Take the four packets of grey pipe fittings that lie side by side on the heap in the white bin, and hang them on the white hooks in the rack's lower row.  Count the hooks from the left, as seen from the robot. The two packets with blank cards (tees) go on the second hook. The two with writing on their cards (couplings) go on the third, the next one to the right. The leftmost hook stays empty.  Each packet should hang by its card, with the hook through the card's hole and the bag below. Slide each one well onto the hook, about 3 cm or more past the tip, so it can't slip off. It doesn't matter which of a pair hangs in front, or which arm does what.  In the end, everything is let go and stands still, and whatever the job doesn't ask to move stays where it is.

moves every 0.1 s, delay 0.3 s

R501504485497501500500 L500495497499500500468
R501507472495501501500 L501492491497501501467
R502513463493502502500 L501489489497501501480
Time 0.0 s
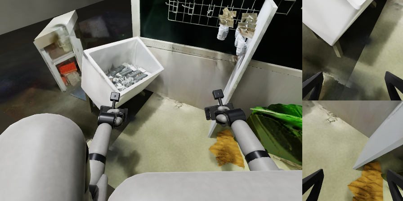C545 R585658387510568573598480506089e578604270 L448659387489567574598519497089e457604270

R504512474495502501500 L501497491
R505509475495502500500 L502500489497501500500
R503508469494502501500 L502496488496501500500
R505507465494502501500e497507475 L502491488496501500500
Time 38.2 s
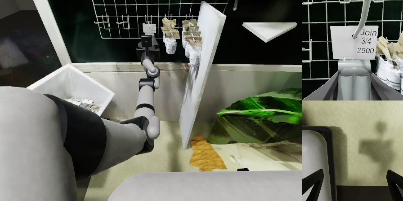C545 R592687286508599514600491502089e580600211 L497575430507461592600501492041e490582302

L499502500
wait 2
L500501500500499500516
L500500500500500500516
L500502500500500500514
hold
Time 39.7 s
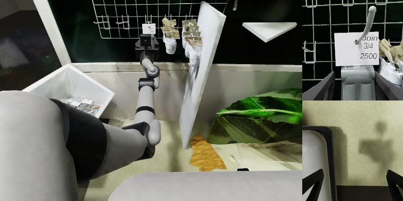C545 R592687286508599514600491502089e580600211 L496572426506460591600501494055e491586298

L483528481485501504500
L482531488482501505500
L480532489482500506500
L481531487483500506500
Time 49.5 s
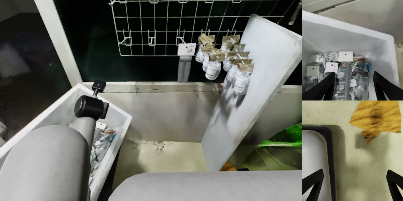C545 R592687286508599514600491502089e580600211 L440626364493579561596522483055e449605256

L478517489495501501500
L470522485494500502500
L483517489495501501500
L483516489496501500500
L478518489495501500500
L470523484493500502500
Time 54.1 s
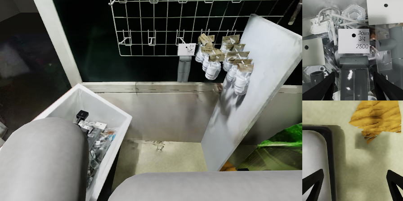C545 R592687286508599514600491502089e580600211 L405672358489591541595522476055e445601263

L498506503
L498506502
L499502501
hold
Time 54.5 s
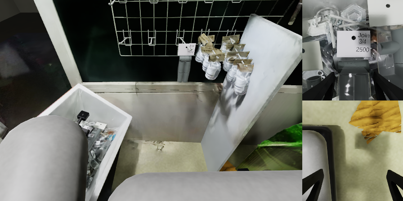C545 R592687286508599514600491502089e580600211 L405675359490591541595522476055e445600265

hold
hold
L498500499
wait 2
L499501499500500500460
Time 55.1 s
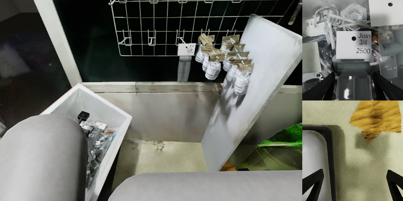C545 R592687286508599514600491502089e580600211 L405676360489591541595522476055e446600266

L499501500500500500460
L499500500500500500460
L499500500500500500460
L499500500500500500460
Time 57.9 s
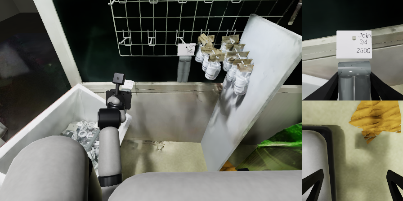C545 R592687286508599514600491502089e580600211 L469617379514545588598506482041e475612254

hold
hold
B496498500
B492495500
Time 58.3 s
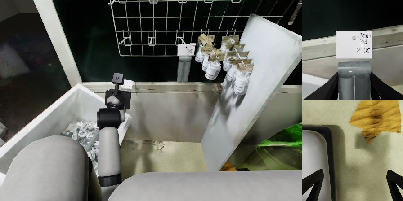C545 R592687286508599514600491502089e580600210 L468617379513545588598506482041e475612253

B489492500
B486489500
B486488500
B485487500
B485487500
B485487500
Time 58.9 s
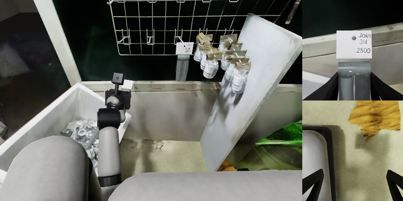C545 R592687286508599514600491502089e580600211 L468617379513545588598506482041e475612254

B485487500
B486487500
B486487500
B486487500
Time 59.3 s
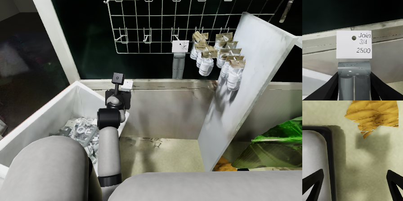C545 R592687286508599514600491502089e580600211 L468617379513545588598506482041e475612254

B486487500
B485487500
B485487500
B485487500
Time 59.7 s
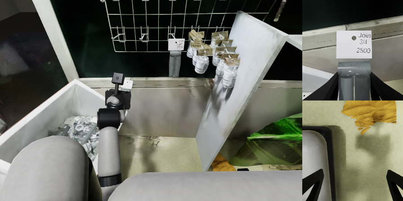C545 R592687286508599514600491502089e580600211 L468617379513545588598506482041e475612254

B485487500
B486487500
B486487500
B486487500
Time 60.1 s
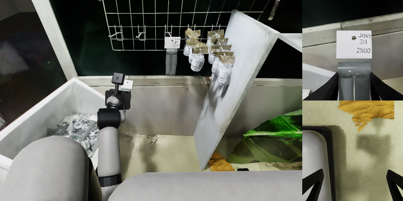C545 R592687286508599514600491502089e580600211 L468617379513545588598506482041e475612254

B485487500
B485487500
B485487500
B485487500
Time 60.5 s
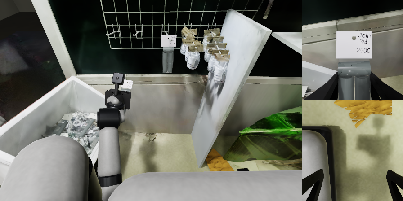C545 R592687286508599514600491502089e580600211 L468617379513545588598506482041e475612254

B486487500
B486487500
B486487500
B486488500
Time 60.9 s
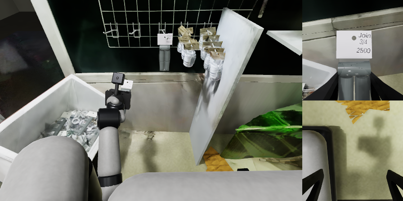C545 R592687286508599514600491502089e580600211 L468617379513545588598506482041e475612254

B485488500
B485488500
B485487500
B485487500
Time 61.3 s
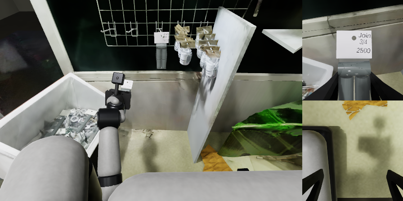C545 R592687286508599514600491502089e580600211 L468617379513545588598506482041e475612254

B486487500
B486487500
B486487500
B486487500
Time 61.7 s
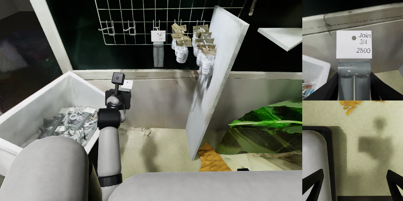C545 R592687286508599514600491502089e580600211 L468617379513545588598506482041e475612254

B485487500
B485487500
B485487500
B485487500
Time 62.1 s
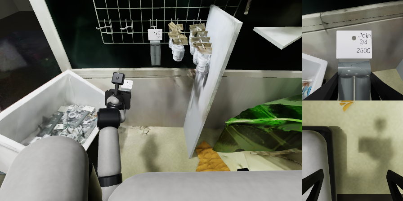C545 R592687286508599514600491502089e580600211 L468617379513545588598506482041e475612254

B485487500
B486487500
B486487500
B486487500
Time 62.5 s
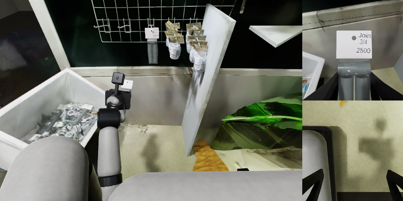C545 R592687286508599514600491502089e580600211 L468617379513545588598506482041e475612254

B486487500
B485487500
B485487500
B489490500
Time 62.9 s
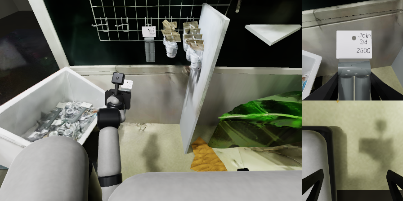C545 R592687286508599514600491502089e580600211 L468617379513545588598506482041e475612254

B493494500
hold
hold
hold
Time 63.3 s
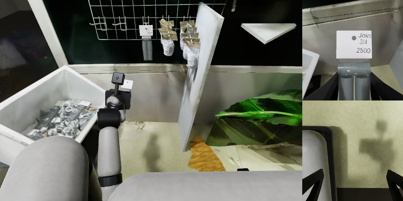C545 R592687286508599514600491502089e580600211 L468617379513545588598506482041e475612254

hold
L507488509504499499490e505500506
L526456528514497498490e517497521
L551414547525496495490e530491538
L563380549532495492490e537485548
L553376535531493492490e535481545
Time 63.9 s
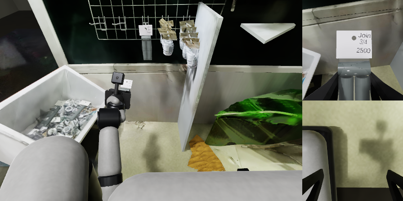C545 R592687286508599514600491502089e580600210 L469614381511542590599507484041e476611256

L535411518521495494490e525485531
L513463507508498497490e512492514
L500496502
L499504501
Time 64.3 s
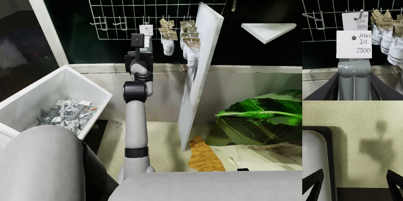C545 R592687286508599514600491502089e580600211 L492572396507503600600502493041e487607270

L499503501
L499503501
L499503501
L500502501
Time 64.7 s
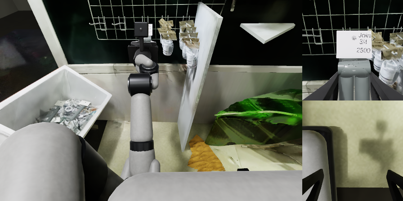C545 R592687286508599514600491502089e580600211 L494565397507498600600501493041e490605273

hold
hold
hold
L499500502
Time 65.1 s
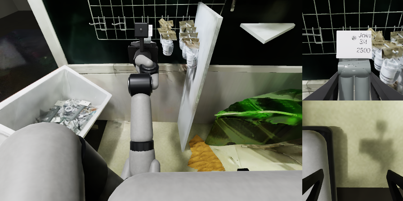C545 R592687286508599514600491502089e580600211 L494566397506499600600501494041e490605273

L498500505
L499500507
L500497507
L502495506
L502496505
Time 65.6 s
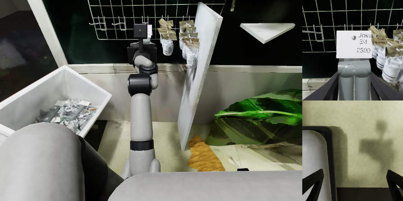C545 R592687286508599514600491502089e580600211 L492568398505500600600501495041e490605274

L503498503
L502497503
L503496503
L503497502
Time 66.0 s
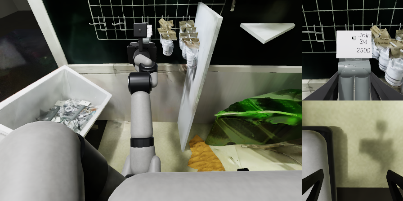C545 R592687286508599514600491502089e580600211 L492568400504500600600501496041e490604275

L503497501
L503497501
L503497501
L502497501
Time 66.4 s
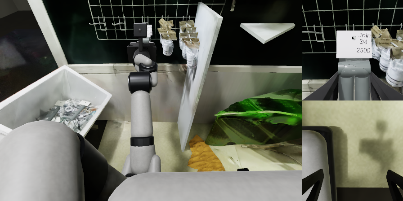C545 R592687286508599514600491502089e580600211 L492568401504500600600501496041e491604276

L502497500
hold
hold
L502500501
L502500501
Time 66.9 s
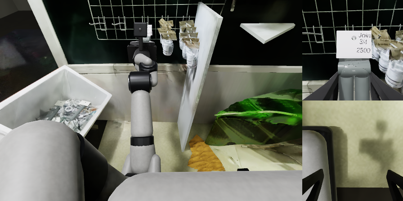C545 R592687286508599514600491502089e580600211 L492568401505500600600501495041e491603276

L502500502
L502500502
L502501502
L502501502
L501501502
L500500502
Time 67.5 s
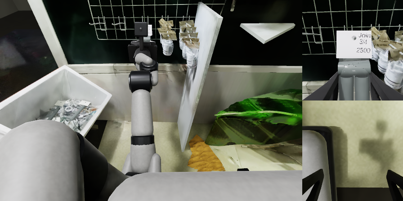C545 R592687286508599514600491502089e580600211 L493568402505500600600501495041e491603276

L500500502
L499501502
L498501501
L498501501
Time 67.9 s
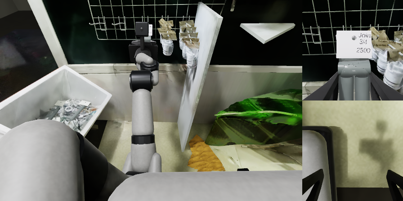C545 R592687286508599514600491502089e580600211 L494568403506500600600501494041e491603277

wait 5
L500500501
L500501502
L499501503
L499502503
L500501503
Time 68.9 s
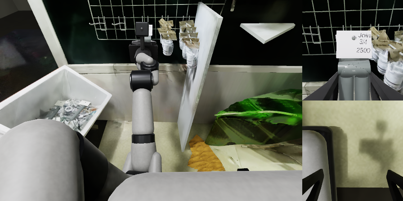C545 R592687286508599514600491502089e580600211 L494568403506500600600501494041e491603277

L501501502
L500501502
L499502502
L500502502
